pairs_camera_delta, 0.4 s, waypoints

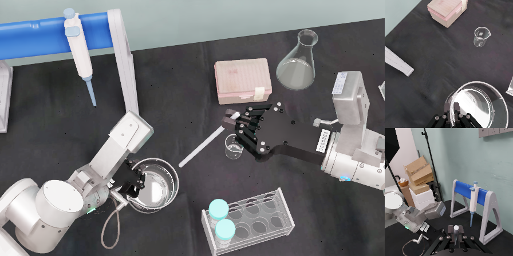R 53 -12 723, -93 -29 22, 36 -76 54, 6. L -98 71 931, 39 -16 90, 74 64 -21, 6. Camera 985, 0 -43 -90

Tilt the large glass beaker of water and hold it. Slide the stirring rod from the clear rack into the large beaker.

R: position x=+1 y=+3 z=-4 rotation rx=+1.0 ry=-1.4 rz=+1.8 grip=-6 | L: position x=+3 y=+0 z=-2 rotation rx=+0.2 ry=+0.1 rz=+0.1 grip=-6
